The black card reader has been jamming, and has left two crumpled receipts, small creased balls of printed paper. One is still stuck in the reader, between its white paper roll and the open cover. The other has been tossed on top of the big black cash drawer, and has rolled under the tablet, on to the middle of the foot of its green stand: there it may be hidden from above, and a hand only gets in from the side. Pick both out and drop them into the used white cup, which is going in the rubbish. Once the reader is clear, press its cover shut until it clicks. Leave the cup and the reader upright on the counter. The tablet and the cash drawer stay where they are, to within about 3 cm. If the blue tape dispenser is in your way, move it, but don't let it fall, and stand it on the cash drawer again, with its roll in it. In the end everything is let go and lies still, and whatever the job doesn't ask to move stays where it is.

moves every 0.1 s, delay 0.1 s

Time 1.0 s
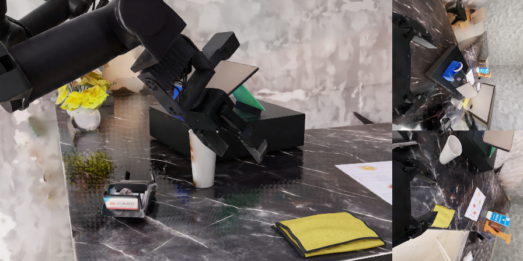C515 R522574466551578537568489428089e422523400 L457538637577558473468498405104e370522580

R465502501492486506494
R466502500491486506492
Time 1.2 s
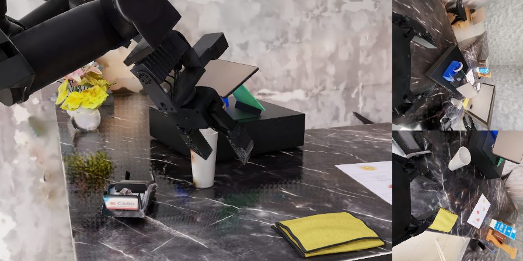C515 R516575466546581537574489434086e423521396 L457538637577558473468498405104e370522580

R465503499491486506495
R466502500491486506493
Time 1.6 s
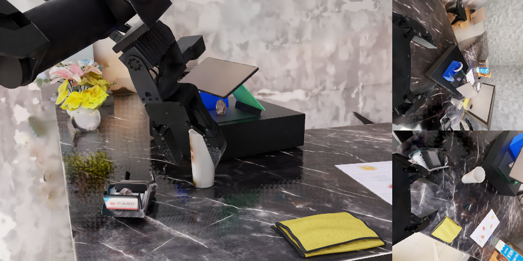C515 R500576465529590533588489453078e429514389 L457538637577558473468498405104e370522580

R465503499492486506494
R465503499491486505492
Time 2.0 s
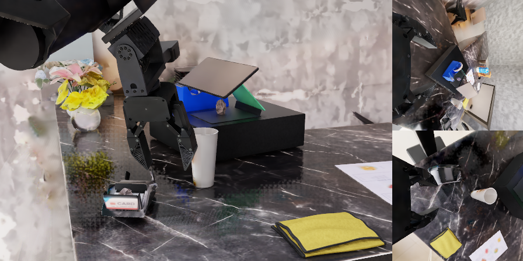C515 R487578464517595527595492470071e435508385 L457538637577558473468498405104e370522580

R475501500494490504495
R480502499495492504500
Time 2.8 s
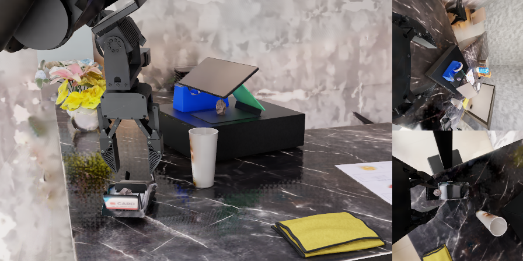C515 R471579464503598517599499490060e444502386 L457538637577558473468498405104e370522580

R493500499498497501500
R493500499498498501500e513489502
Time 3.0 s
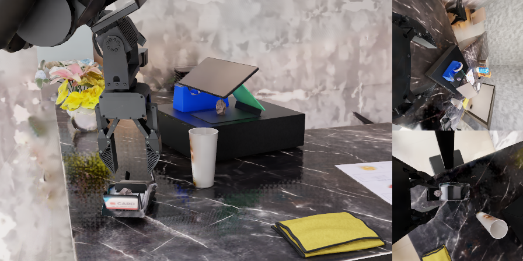C515 R469579464502599516600499493060e446500386 L457538637577558473468498405104e370522580

R495500498498498501500e513490503
R502499499
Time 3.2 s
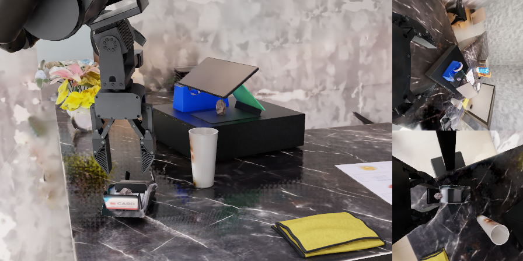C515 R467579464501599515600500494060e448498386 L457538637577558473468498405104e370522580

hold
hold
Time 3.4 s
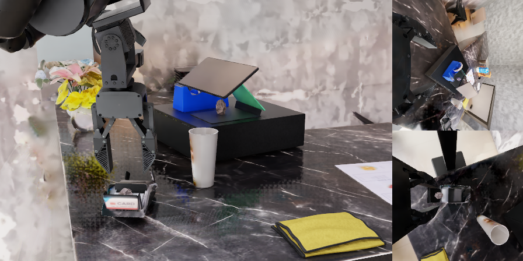C515 R468579464501599514600500495060e449497386 L457538637577558473468498405104e370522580

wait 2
R496506498500502500492
R493512496500504500492
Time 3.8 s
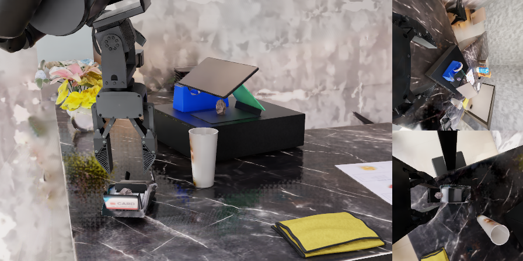C515 R468580463501599514600500494059e449498386 L457538637577558473468498405104e370522580

R492521498500504501491
R494527501500502501495
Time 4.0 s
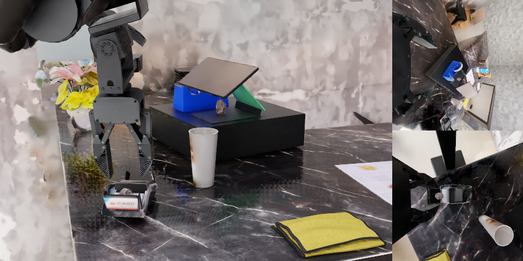C515 R467583463502599514600499492054e447499386 L457538637577558473468498405104e370522580

R497525502
R497522502e504501504
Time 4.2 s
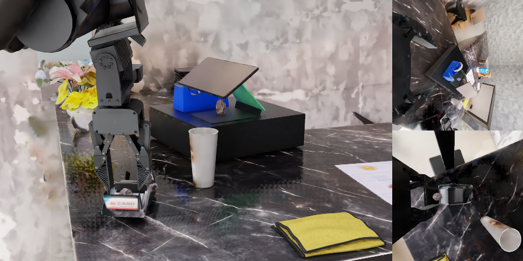C515 R466588463502599514600500491051e445501386 L457538637577558473468498405104e370522580

R499512502499500500460e505499503
R501503500499500500460
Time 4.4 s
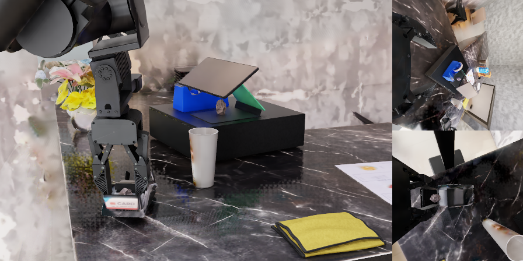C515 R465591464501599514600500491051e446501387 L457538637577558473468498405104e370522580

R501499501500500500460
R500500500500500500477
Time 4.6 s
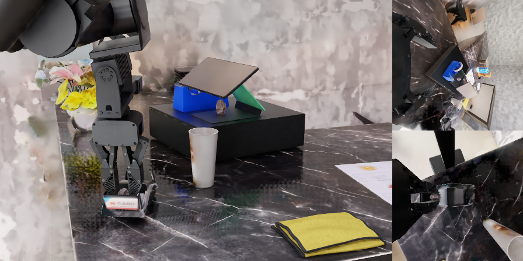C515 R466592464501599513600500490022e447501388 L457538637577558473468498405104e370522580

R500500500500500500479
R500500500500500500479
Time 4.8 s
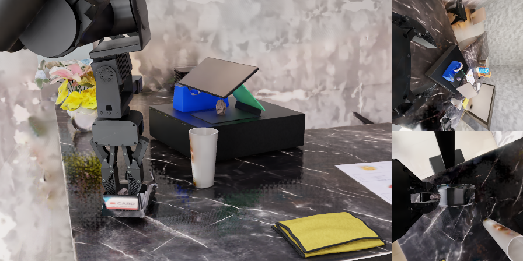C515 R466592464501599513600500490022e447501388 L457538637577558473468498405104e370522580

R500500500500500500479
R500483500
R500466501501500500490
R506451509508500498490
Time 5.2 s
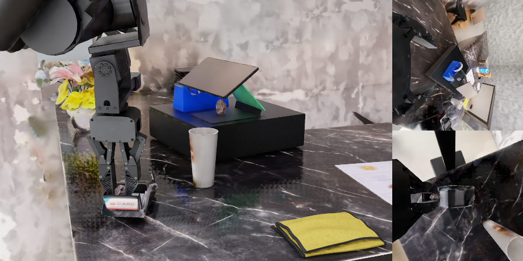C515 R464590463500599513600501491022e447501388 L457538637577558473468498405104e370522580

R507445513513501497490
R506443514516501497490
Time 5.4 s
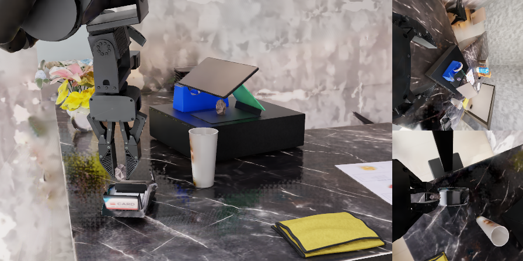C515 R465578466501598520600501491022e446498384 L457538637577558473468498405104e370522580

R505443516518500497490e490463468
R505467507510501497490e496472479
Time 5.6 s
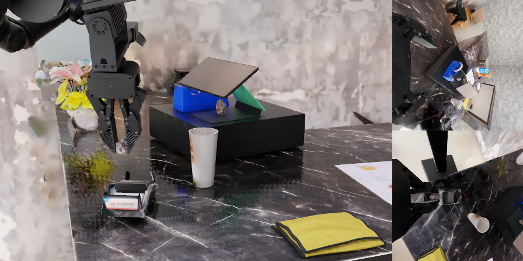C515 R465566470501595533600502491022e444493379 L457538637577558473468498405104e370522580

R509489497501501497490
R502499499
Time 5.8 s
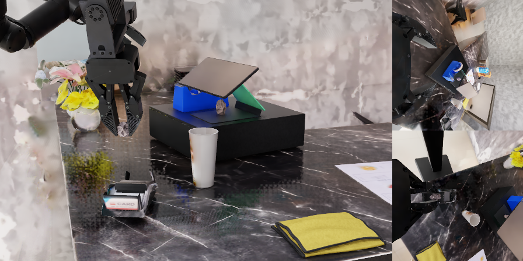C515 R466561471503593537600500490022e443488375 L457538637577558473468498405104e370522580

hold
hold
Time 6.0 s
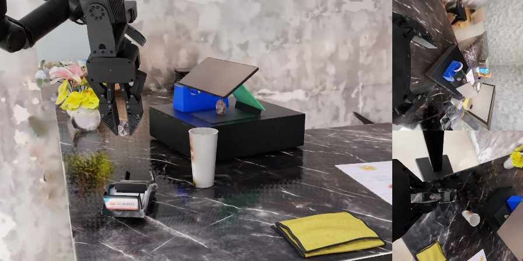C515 R466561471503593537600500491022e443488375 L457538637577558473468498405104e370522580

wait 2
R504500503501501500490e501501502
R513502511502502501490e507506509
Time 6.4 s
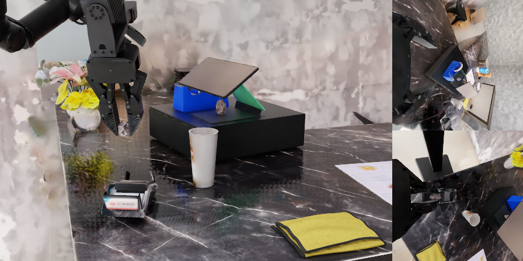C515 R466561471503593537600500491022e443488375 L457538637577558473468498405104e370522580

R524505523503504501490e516512519
R534507535503504502490e525515530
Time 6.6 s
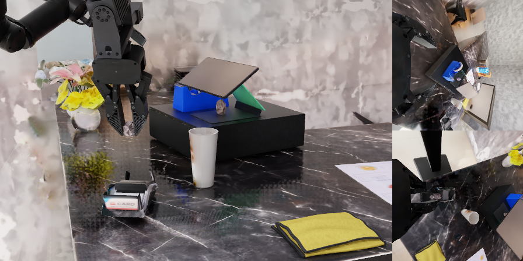C515 R470561473504592538599501488022e445489378 L457538637577558473468498405104e370522580

R540507544503504503490e531514539
R544506549503504501490e535510546
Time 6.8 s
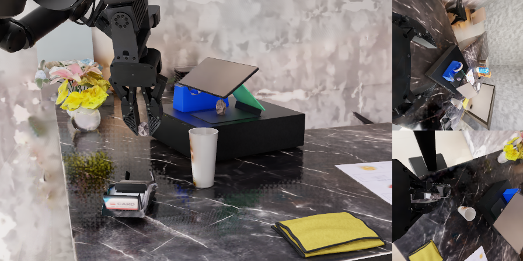C515 R475563479503592540599503486022e449492382 L457538637577558473468498405104e370522580

R544505553501503501490e536504551
R541503553499502501490e536498556
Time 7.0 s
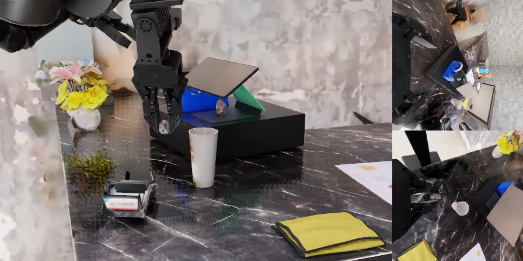C515 R486565491503591542598504482022e457494394 L457538637577558473468498405104e370522580

R539499551498501499490e533491556
R535497544497500497490e527487551
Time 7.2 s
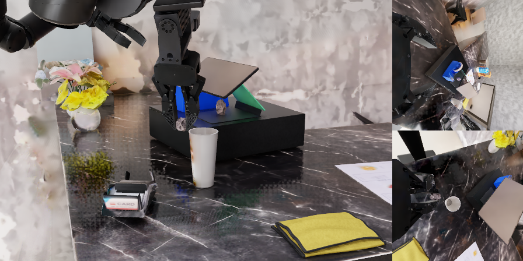C515 R494566501504591541598505481022e464494405 L457538637577558473468498405104e370522580

R529496537497500497490e521485545
R522495527497500497490e515486535
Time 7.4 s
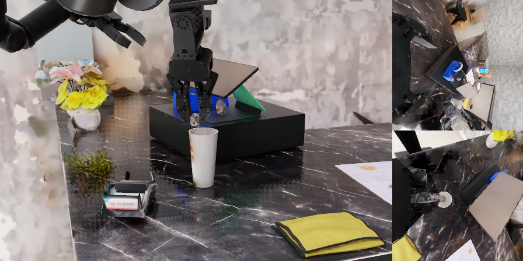C515 R499565508505592539598503480022e468492413 L457538637577558473468498405104e370522580

R514496515498500498490e509490522
R506498507e504496510
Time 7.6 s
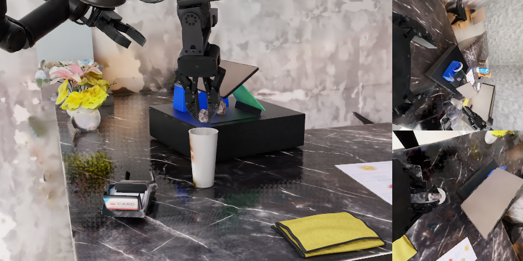C515 R504565514507593537598501480022e471489420 L457538637577558473468498405104e370522580

hold
hold
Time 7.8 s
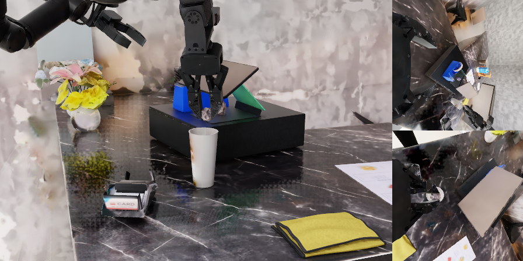C515 R506564516508593537598500480022e472488422 L457538637577558473468498405104e370522580

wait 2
R496496500500500500524
R494492500500500500524
